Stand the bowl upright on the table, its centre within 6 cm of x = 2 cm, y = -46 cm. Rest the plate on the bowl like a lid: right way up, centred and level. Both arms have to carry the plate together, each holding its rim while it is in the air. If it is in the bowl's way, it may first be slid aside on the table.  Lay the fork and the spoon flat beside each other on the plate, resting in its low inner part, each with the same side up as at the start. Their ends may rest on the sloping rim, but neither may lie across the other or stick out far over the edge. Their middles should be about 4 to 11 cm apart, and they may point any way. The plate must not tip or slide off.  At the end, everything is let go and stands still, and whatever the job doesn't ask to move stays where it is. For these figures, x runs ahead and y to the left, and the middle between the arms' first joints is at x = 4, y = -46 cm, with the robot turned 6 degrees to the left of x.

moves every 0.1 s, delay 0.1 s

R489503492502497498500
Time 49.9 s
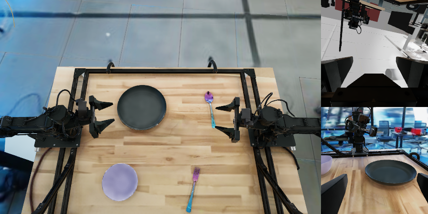C566 R558709330401502515515500599081 L454702335597495522480525595080

R478506483504493495500
R473506478505491494495
R473507479505491494495
R473508478505491494494
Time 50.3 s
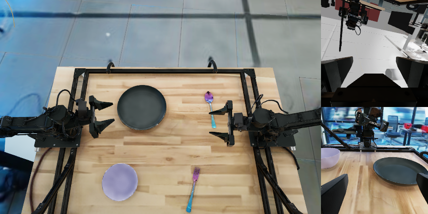C566 R551711324401509506506494600078 L454702335597495522480525595080

R473507479505491495500
R472507479505491495495
R472507479505492494500
R473506478505491494500
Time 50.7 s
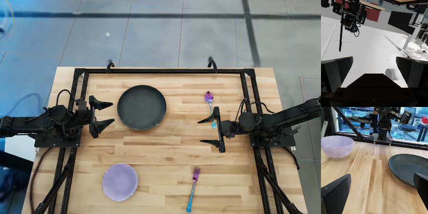C566 R540716316402518494492487599072 L454702335597495522480525595080

R473507478505491494500
R473506478505491494495
R473507478505492494495
R473507478505491494494
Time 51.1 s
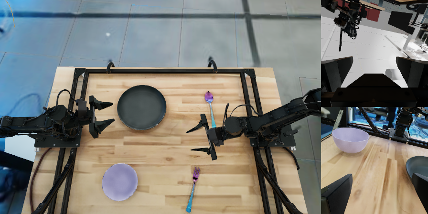C566 R529719307405528484478482596068 L454702335597495522480525595080

R474507478505491494500
R473506478505491495495
R473507479505491494500
R473506478505491494500
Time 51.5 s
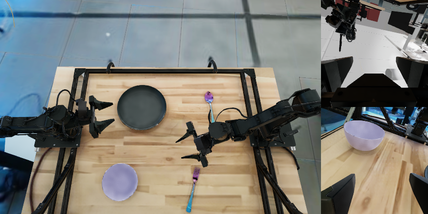C566 R518722298411537475465478591062 L454702335597495522480525595080

R474507478505491494500
R474507478505491494495
R473507479506491494495
R473506479506491494494
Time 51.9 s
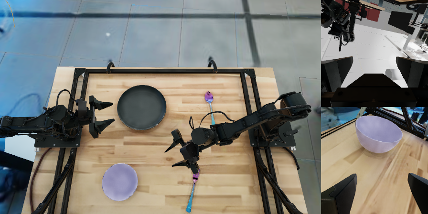C566 R508725290418546467452476585058 L454702335597495522480525595080

R473506479505491494500
R474506479505491494500
R474507479505492494500
R473506479505492494495
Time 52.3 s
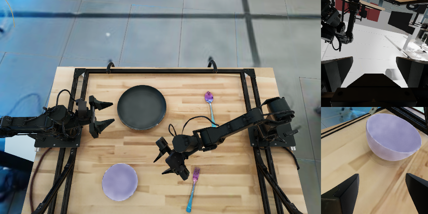C566 R497728282427556461440475576054 L454702335597495522480525595080

R473506479505491494495
R484503487503494497500
R487503489503495497500
R485504488503495496500
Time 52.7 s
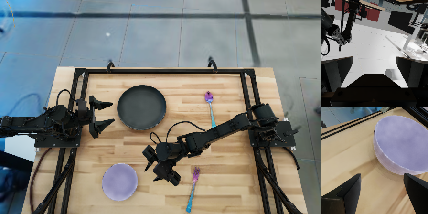C566 R489731275435563457431475568049 L454702335597495522480525595080

R483503487503495497500
R491502492502497498500
R493502495502498498495
R492501494501497498495
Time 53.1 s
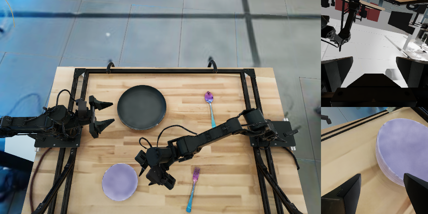C566 R484732271440567456426476563048 L454702335597495522480525595080

R492502493501497498500
R494502494501497499500
R495501496
R495500497501499499500
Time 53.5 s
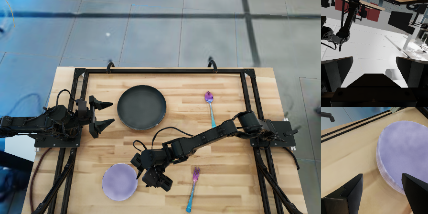C566 R481733269443569454424477560045 L454702335597495522480525595080

R496501497
R496501496501498499500
R496501497
R497500498
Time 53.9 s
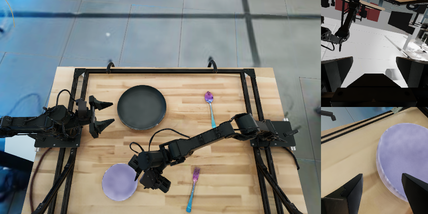C566 R480733267445570454423478559045 L454702335597495522480525595080

hold
hold
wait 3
R494507495
R489513489
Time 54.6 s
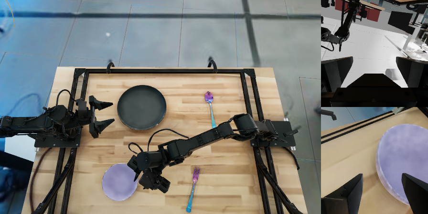C566 R478734267445570454422477558045 L454702335597495522480525595080

R488517486
R487517486500499499500
R487515487499500500494
R488514488499500500494
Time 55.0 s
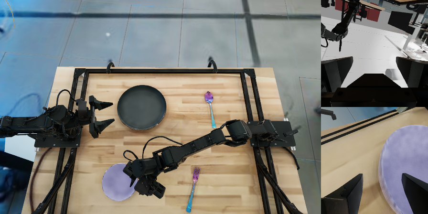C566 R474740262446570454421478558044 L454702335597495522480525595080

R493510492
R498503497500500500460
R500500500500500500461
R500501500500500500474
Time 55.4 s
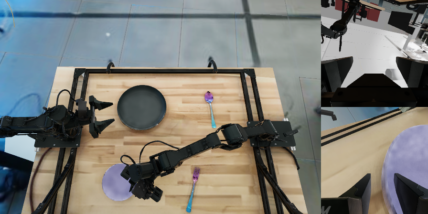C566 R472744259446570453421478558017 L454702335597495522480525595080

R500499499500500500493
R500500500500500500494
R499499500500500500494
hold
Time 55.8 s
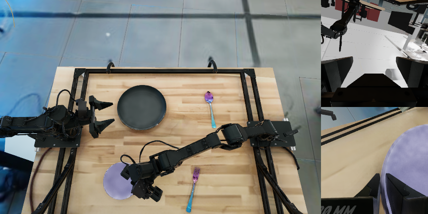C566 R471744259446570453421479558007 L454702335597495522480525595080

R501485500
R501470501
R500475501
R500489500
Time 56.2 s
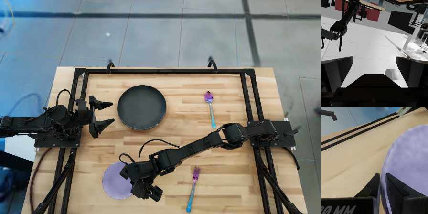C566 R472738259447571454421479558007 L454702335597495522480525595080

hold
hold
hold
hold
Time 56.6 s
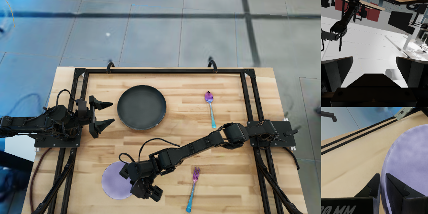C566 R472737259447571453421479558007 L454702335597495522480525595080

R506501509500506500494
R513502517499512500494
R518505524499517499494
R520503526499519499494
R521504526499519499494
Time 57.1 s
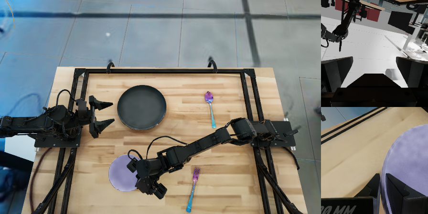C566 R476738265441571461430479568007 L454702335597495522480525595080

R521504526499519500494
R520503526499519500494
R521504527499519499494
R520503526498518499494
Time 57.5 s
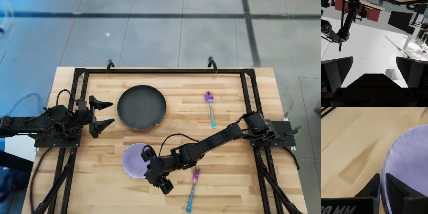C566 R486739277432571480453479586007 L454702335597495522480525595080

R520503526499517500494
R520505526499515500494
R521504527499513500494
R519505525499513499494
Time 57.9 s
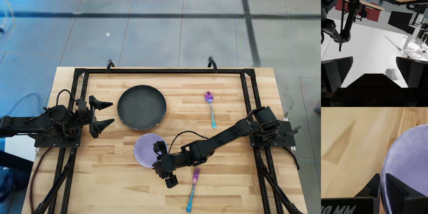C566 R493740285430571494471480594007 L454702335597495522480525595080

R516504521500513499494
R513504517500512500494
R511504513499511500494
R508504510499511500494
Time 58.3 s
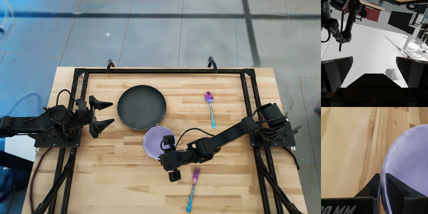C566 R500741295430571507489480597007 L454702335597495522480525595080

R507504508499510500494
R506504507500508500494
R503504504500506499494
R501504502500505500494
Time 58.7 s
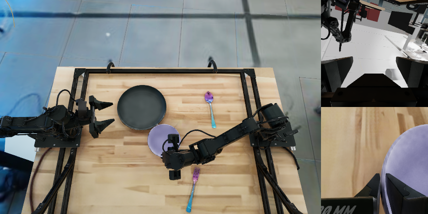C566 R503742297431571515501480598007 L454702335597495522480525595080

R501505501500505500494
R501506501499505500494
R500505502499505500494
R501504501500504500494
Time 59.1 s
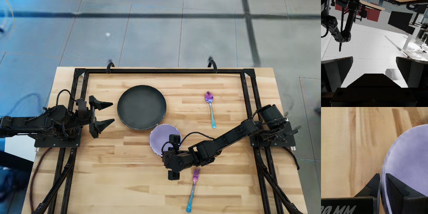C566 R503744298433571520508480598007 L454702335597495522480525595080

R501503501500502499524
R501503501500500499524
R501503501500500499518
hold
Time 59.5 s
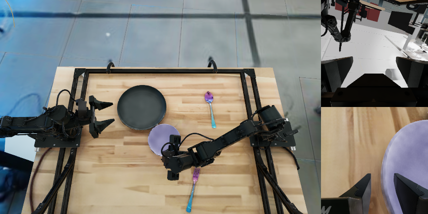C566 R503745298433571522511480597026 L454702335597495522480525595080

hold
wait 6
R509491497
R519482494
R520479495495504500500
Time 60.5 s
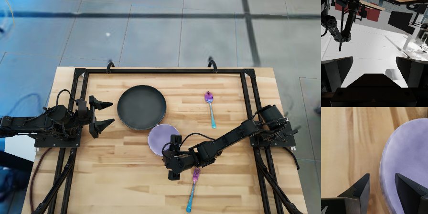C566 R504744298434572522511480597029 L454702335597495522480525595080

R517482499491509499500
R512485509488512499500
R509486517487513499500
R504489527487513499500
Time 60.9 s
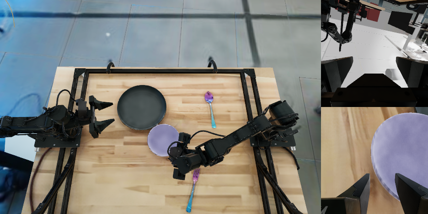C566 R511736299437575522523491597029 L454702335597495522480525595080

R501491531487512500500
R499493533487512500500
R500495533487513499500
R500497532486513499500
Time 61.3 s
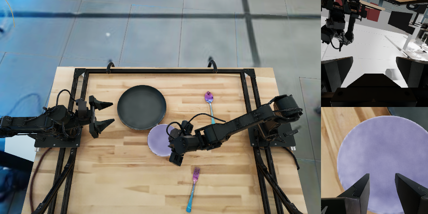C566 R512733311442579519540508591029 L454702335597495522480525595080

R499497532486513500500
R498499533487513500505
R499500532487513499505
R499502531486513499500
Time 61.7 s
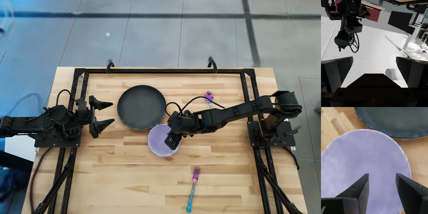C566 R512732322445582515555522580030 L454702335597495522480525595080

R499504532486513499500
R499506531487513500500
R499507531487513500500
R498508531487513499500
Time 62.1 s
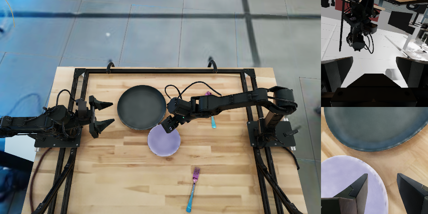C566 R512734337449586509571535561033 L454702335597495522480525595080

R498509531487513500500
R499511531487513500500
R499513530486513499500
R498507518492508500500
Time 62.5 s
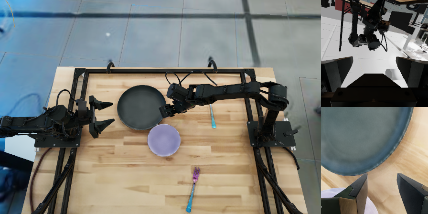C566 R511738349451587503581544538033 L454702335597495522480525595080

R499506515493506500500
R499508516493507500500
R499508520492508500500
R499505512495505500500
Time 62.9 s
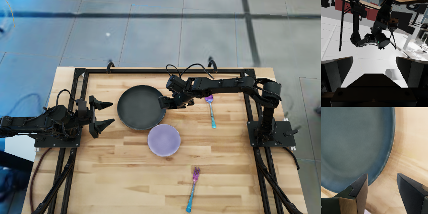C566 R511741355452588499584547526033 L454702335597495522480525595080

R499503509496504500500
R499503508496504500500
R499503508496504500500
R499502507497503500500
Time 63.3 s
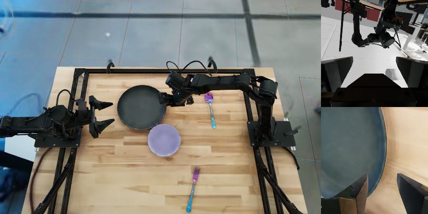C566 R511744360452588497586548515033 L454702335597495522480525595080

R500502506
R500502505498502500500
R500502505
R499501505498502500500
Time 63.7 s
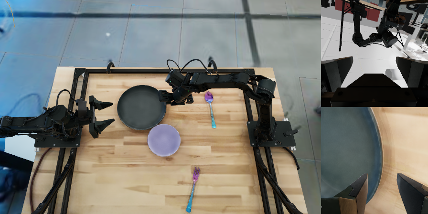C566 R511745362452588496587548512033 L454702335597495522480525595080

R499501504
R499500503
hold
hold
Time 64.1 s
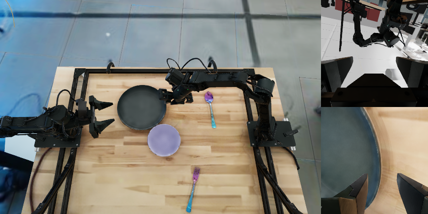C566 R511745363453588495587548509033 L454702335597495522480525595080

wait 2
L500501501499500501500
L502506503497499504500
L504512506494498508500
L505519510490497513500
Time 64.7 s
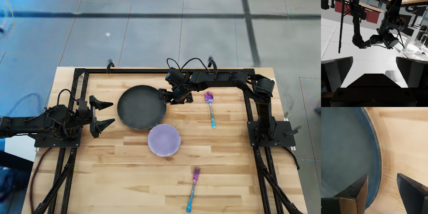C566 R511745363452588495587548509033 L454704336597499522479526594080

L504524515487495516500
L503529516483494518500
L502532518479491520500
L499535520475489521500
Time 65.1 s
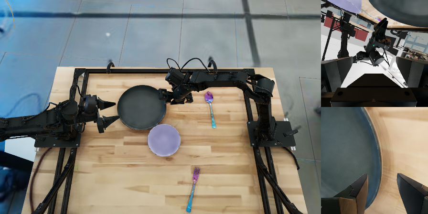C566 R511745363452588495587548509033 L456712341594521526467536587080

L496537521472486520500
L492538520470484519500
L490538518468482518500
L488535517468481516500
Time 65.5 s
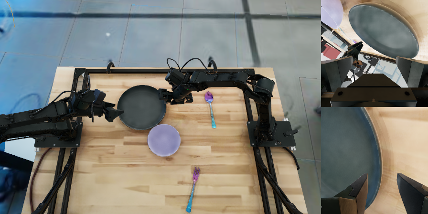C566 R511745363452588495587548509033 L454728350575560527437553557080

L487532514469480514500
L486528511471481513500
L487523509474482511500
L489518507478484508500
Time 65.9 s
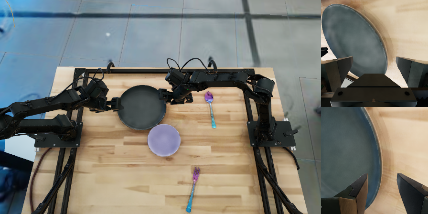C566 R511745363452588495587548509033 L449741355554583514416553513080

L493513504484488505500
L495508502490493503500
L498503501496497501500
hold
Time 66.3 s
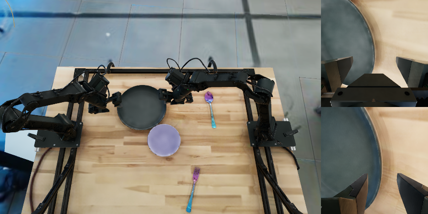C566 R511745363452588495587548509033 L446745357548588504413548491080

hold
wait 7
R498503499 L501502500500500500490
R497506500 L501504500500500500490
R495506500 L503505500500500500479
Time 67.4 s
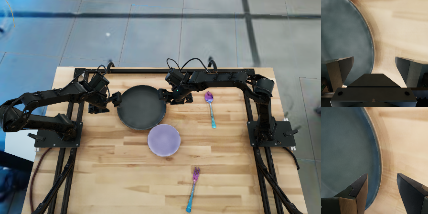C566 R510746363453588495587548509033 L446746357547588504413548490074

R495506500500501501500 L504505500500500500484
R495506501 L503505501500500500477
R495507500 L503505501501500500485
R496507500 L504506501501500500485
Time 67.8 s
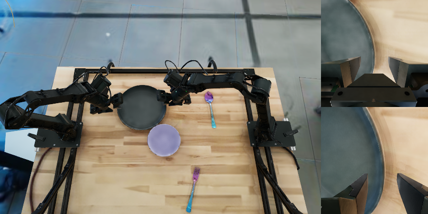C566 R508748363452587495587549508033 L447748357548588504413548491051

R495506501 L505507501500500500492
R495506500 L505507501500500499492
R496504500 L504507500
R497503501 L504506500
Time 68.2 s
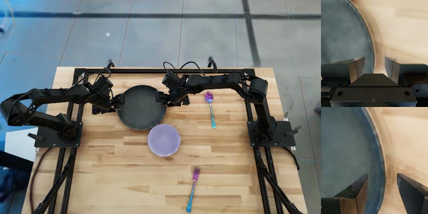C566 R507751363452587495587548508033 L449751357548588505413548491034

R498503501 L503505500
R499501500500500500466 L501502501500500500466
R499500500500500500466 L500500501500500500466
R499499500500500500479 L500500500500500500480
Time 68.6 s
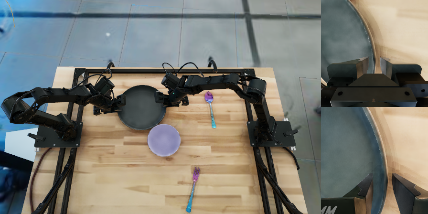C566 R506752363452587495587548508014 L450752357548588504413548491014

R500500500500500500495 L501500500500500500494
R500499500500500500495 L501500500500500500494
R500499500500500500495 L501499500500500500494
R500494500 L500494500
R500489500 L500488500
R500485500 L500486500
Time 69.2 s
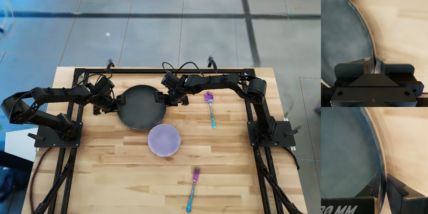C566 R506751363452588495587548508006 L450751357548588504413548490007

R500485500 L500486500
R500491500 L501491500
R500496500 L500496501
hold
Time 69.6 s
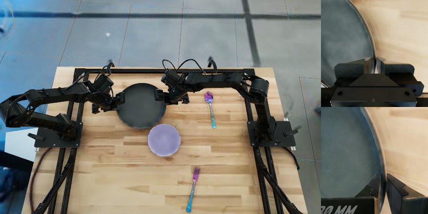C566 R506747363452588495587548508006 L450747357548588504413548490007

hold
R500494500 L501493500
R500488500 L501487500
R501485499 L501485500
R501485499 L500485499
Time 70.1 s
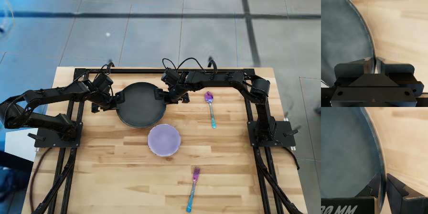C566 R506744363452588495587548508006 L450744357547588504413548490007

R501485498 L501485498
R501485497 L502485498
R502486496 L502486497
R502486496 L502486496
